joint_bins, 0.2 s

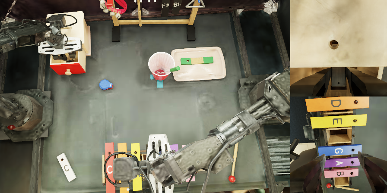R joints 27 23 -31 -5 87 27, -217 -9 225, 0 18 -98, 100 0 0, 59. L joints 48 -9 44 4 50 -46, 214 294 64, 10 -2 -99, 3 -100 2, 25. Camera -201 6 854, 28 0 -96, -6 -100 -1

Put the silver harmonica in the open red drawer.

128 128 128 128 128 128 255 128 128 128 128 128 128 0
